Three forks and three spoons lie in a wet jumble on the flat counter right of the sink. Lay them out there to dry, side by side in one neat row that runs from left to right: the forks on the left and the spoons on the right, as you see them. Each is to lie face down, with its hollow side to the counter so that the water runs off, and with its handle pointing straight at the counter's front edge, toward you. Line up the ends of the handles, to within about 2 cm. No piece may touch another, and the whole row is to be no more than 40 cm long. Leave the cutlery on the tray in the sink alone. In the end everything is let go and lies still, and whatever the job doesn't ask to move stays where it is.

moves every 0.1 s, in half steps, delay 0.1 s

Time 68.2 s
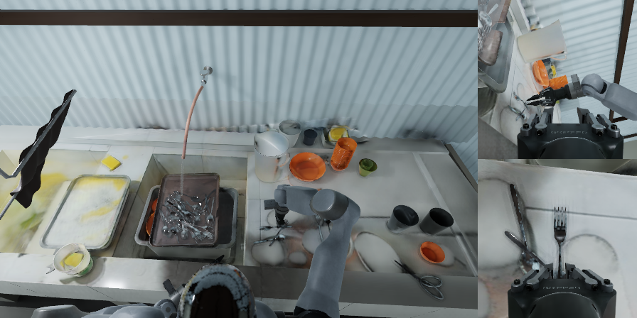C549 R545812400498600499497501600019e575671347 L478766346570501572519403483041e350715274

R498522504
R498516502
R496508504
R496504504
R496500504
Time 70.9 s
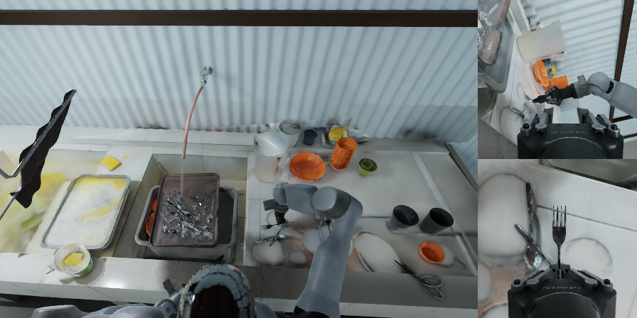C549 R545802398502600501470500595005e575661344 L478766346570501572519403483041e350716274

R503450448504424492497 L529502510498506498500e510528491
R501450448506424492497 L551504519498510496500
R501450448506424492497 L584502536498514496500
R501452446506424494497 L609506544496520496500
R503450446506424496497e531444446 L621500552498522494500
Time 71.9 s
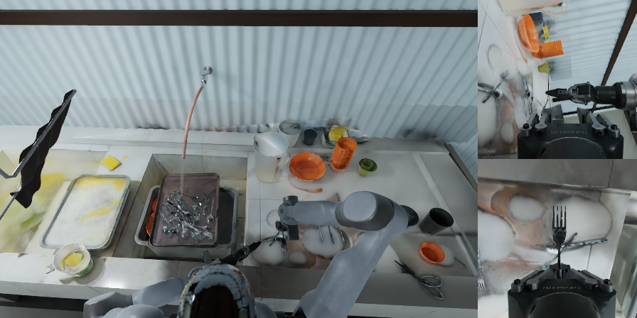C549 R546777377497598520402500483005e586635320 L523768364586501551509401486041e374749290

R504460456508440504497 L577504550
R502466462506452504497e556498433 L573506546
R501482478502476504497e530500462 L564508543
R498494492 L560506537e563530523
L548506531e553524515
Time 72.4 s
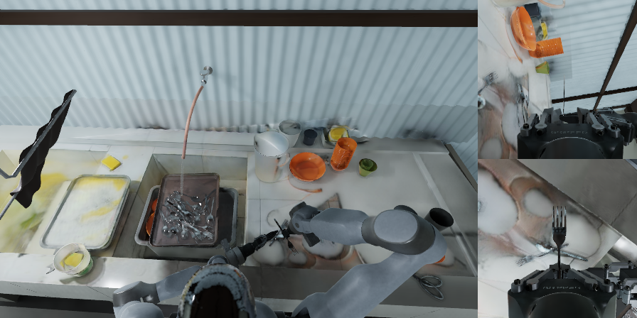C549 R546771370487597522413499450005e596632307 L541768374586501551509401486041e390758299

L538506528
L519508517
Re492494502 L506502508
Re492494502
hold
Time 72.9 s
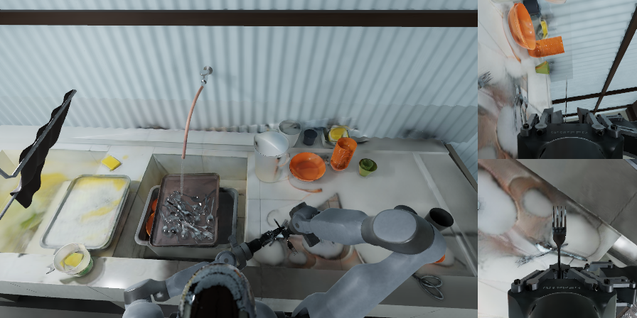C549 R546771370487597522413499450004e596632307 L546768378586501552509401486041e397761301

hold
hold
hold
L500500500500500500460
L500500500500500500460
L500500500500500500470
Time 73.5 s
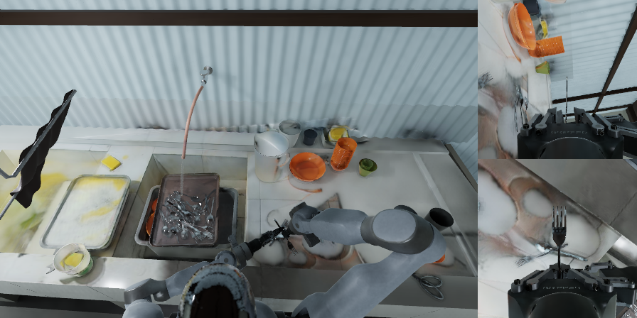C549 R546771370487597522413499450004e595631307 L546768378586501552510401486009e397761302

L500500500500500500490
hold
hold
R502496500500500500525
R502492500500500500525
R506472494500500498520 L500500500508500504499
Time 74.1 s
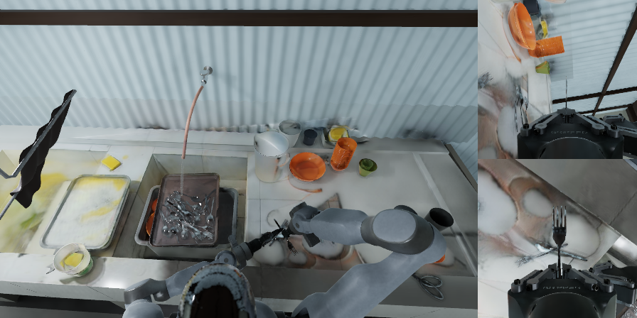C549 R546770370487597522413499450023e595630305 L546768378586501552510401486002e397760303

R507454488500500500505 L500500500517502509499
R506454492 L500500500539502524499
R506462494e478466469 L498500502560500535499
R502480496e467468488 L500500498572500542499
R504492500 L500498496577502546499
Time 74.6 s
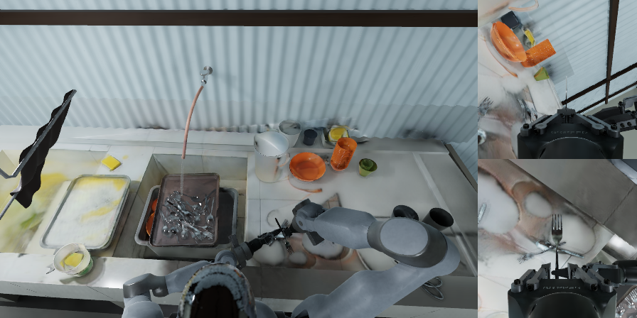C549 R547761368486597522413499450028e594625299 L546769378586501552532421448002e395757308

R502502500 L500496498577502546499e491480525
L500496498578502544499e495484518
Re478486505 L500500496576502544499
Re472484508 L500500498577502546499
R504500502 L500500498579502546499
